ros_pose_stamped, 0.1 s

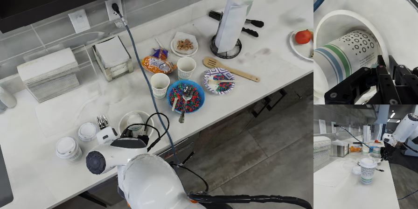R 499 201 55, 47 -20 -86, -81 28 -51, 12. Camera 169 91 1052, 45 0 -89, -1 -100 0
pose: {position: {x: 0.4993, y: 0.2007, z: 0.0546}, orientation: {x: -0.556, y: 0.788, z: -0.224, w: 0.140}}
gripper: {position: 0.0121}

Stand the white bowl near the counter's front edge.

pose: {position: {x: 0.4858, y: 0.1925, z: 0.0531}, orientation: {x: -0.551, y: 0.789, z: -0.222, w: 0.156}}
gripper: {position: 0.0122}
